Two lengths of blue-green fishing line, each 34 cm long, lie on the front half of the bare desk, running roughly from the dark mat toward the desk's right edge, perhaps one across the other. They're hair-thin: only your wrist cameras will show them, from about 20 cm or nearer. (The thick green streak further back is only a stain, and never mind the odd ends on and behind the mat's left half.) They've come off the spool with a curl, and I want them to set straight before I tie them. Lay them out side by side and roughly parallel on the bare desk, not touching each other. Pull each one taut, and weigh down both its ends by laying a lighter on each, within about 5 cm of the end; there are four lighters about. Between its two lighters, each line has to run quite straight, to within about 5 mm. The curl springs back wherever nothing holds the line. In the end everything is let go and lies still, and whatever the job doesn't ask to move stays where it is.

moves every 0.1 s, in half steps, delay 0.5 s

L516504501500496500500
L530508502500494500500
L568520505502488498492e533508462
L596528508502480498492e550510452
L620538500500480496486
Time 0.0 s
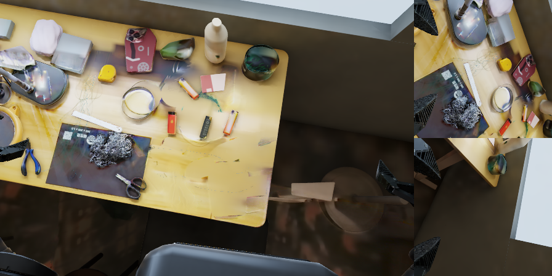C578 R621691282482559579597499522095e567648176 L374692299534584542576502435095e407645205

L628536504502478496489
L632534508504476496487
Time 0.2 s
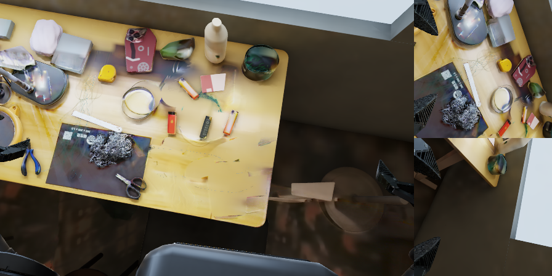C578 R621691282482559579597499522095e567648176 L376693299532584543578502437095e409646204

L634532511504478496491e548496456
L634534505502478494488e512486453
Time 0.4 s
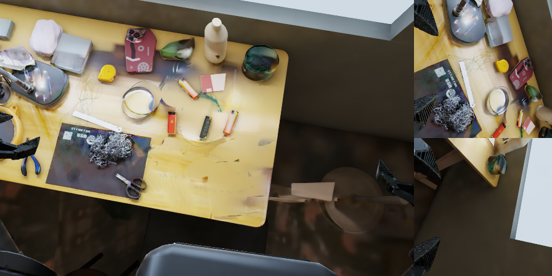C578 R621691282482559579597499522095e567648176 L384696301529584547583503444091e414647200

L633536498500480496491
L632536500500480496487
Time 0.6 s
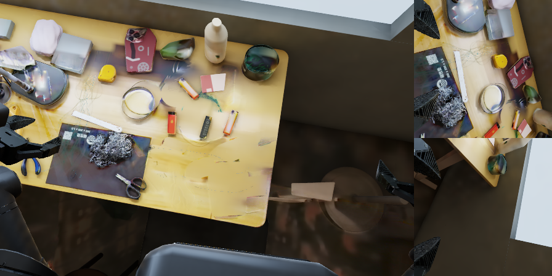C578 R621691282482559579597499522095e567648176 L396700301525583550588503452083e423649197

L636536503502478496491
L632534502502478496487
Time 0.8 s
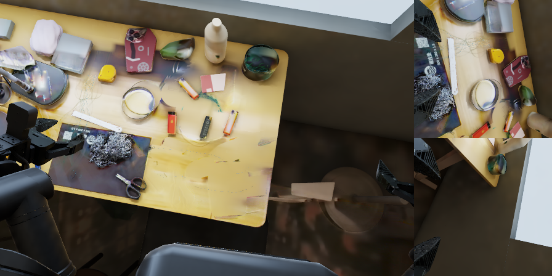C578 R621691282482559579597499522095e567648176 L409703303520581554592503461076e429649193

L632536500500480494491
L622536500500480496488
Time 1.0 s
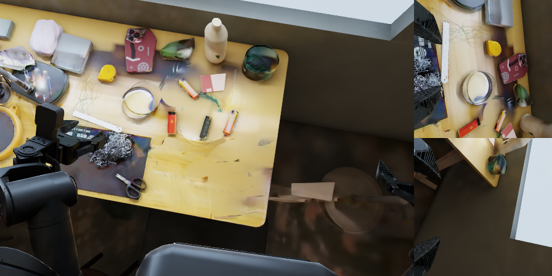C578 R621691282482559579597499522095e567648176 L421707303515581556595503470070e431648189

L614532505502480496492
L584524503500488498492
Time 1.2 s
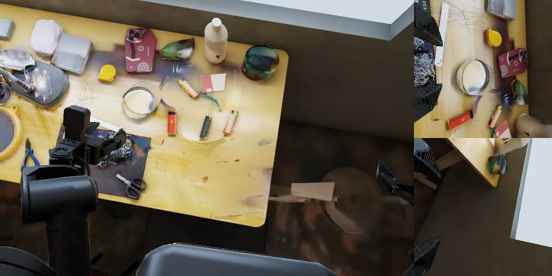C578 R621691282482559579597499522095e567648176 L433711304511580559598503479063e433648188

L556516500500494498495
L526506504
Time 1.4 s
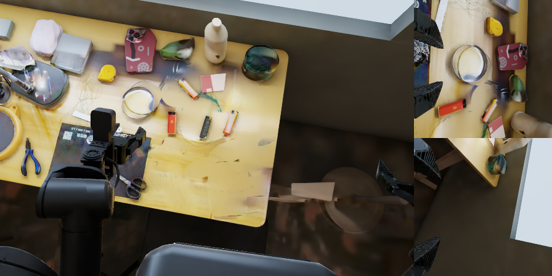C578 R621691282482559579597499522095e567648176 L449715305505579561600501490055e435648188

L510504499
hold
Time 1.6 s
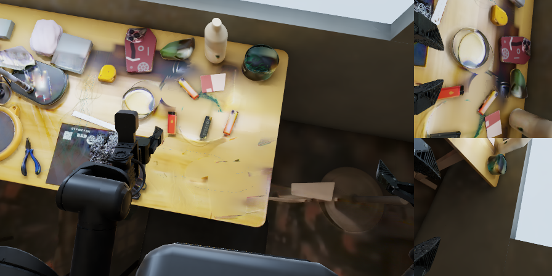C578 R621691282482559579597499522095e567648176 L457717305502579561600500497051e436649189

hold
L510508503
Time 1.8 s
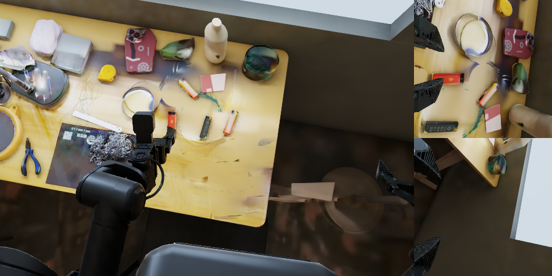C578 R621691282482559579597499522095e567648176 L463719305501579562600500499047e436649190

L520518506500502500500
L524526504
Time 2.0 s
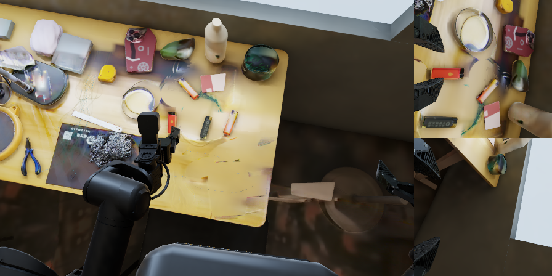C578 R621691282482559579597499522095e567648176 L464719305501579561600499499046e437649191

L522528506e472506524
L512528503500502500493e462504525
L500528502500504502493
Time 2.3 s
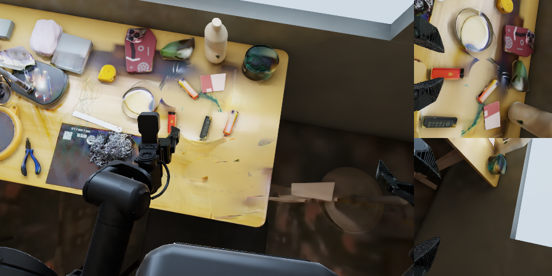C578 R621691282482559579597499522095e567648176 L465721306501579562600499499046e437650191

L500524500500502502491
L502520500500500500494e474502518
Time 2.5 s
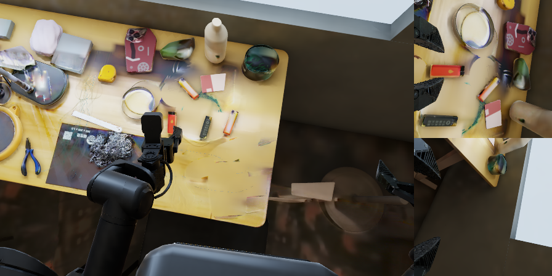C578 R621691282482559579597499522095e567648176 L467722306501579562600499498046e436650192

L502514500e464500519
L498512500
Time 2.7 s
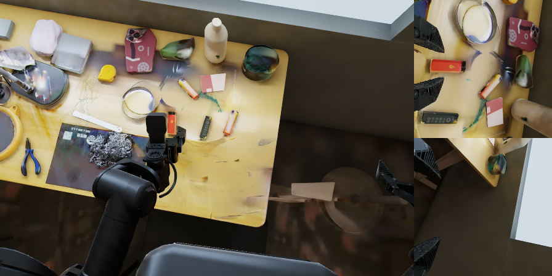C578 R621691282482559579597499522095e567648176 L468725306502579562600499498045e434650194

L502506500500502502464
L500502500500502500464e491500507
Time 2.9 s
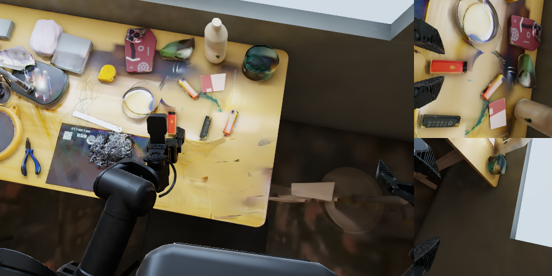C578 R621691282482559579597499522095e567648176 L468728306502579562600500498040e432650196

L500500502500500500473
L498500500500500502475
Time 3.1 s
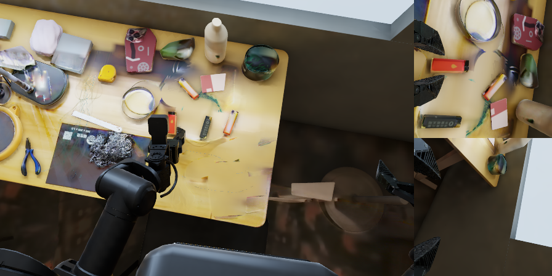C578 R621691282482559579597499522095e567648176 L468729306502579561600499498037e429651197

L502500500500500500475
L502500500500500500475
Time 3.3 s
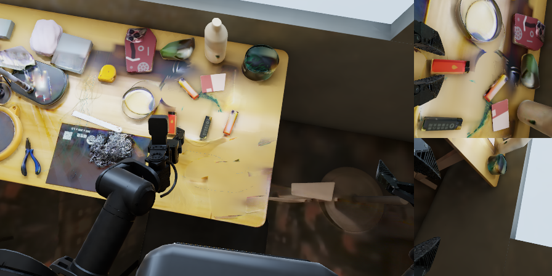C578 R621691282482559579597499522095e567648176 L469730306502579561600499498027e428651198

hold
hold
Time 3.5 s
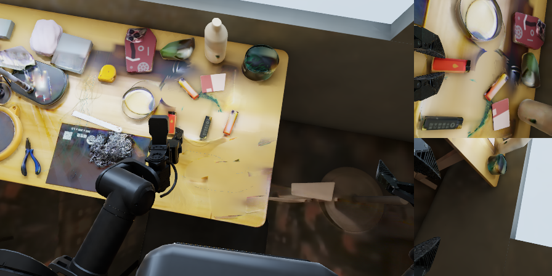C578 R621691282482559579597499522095e567648176 L468730306502579562600499498026e427651198

L500482500
L500466500
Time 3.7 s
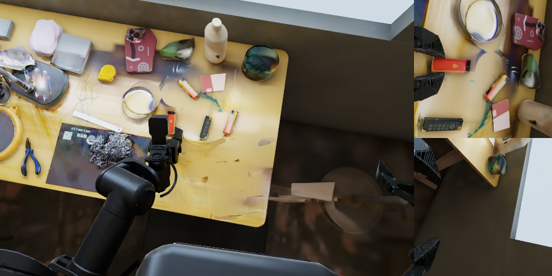C578 R621691282482559579597499522095e567648176 L468730306502579561600500498026e427651198

L496458470500522500490e424478492
L491460435500542500490e377456484
L482486404502560502490
L489508387500568500490
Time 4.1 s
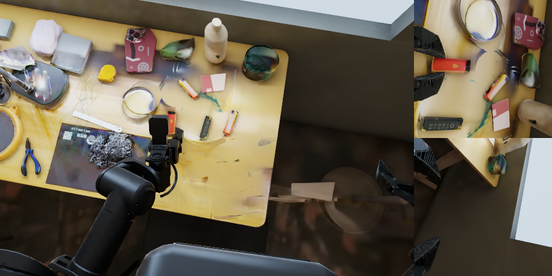C578 R621691282482559579597499522095e567648176 L469729306502579561600500497026e427651198

L481516406498552504490
L489510437498532504490
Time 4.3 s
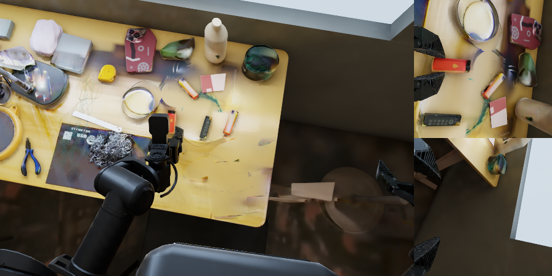C578 R621691282482559579597499522095e567648176 L470724304506579561600498492026e421648197

L498504472500516502490
L499502488
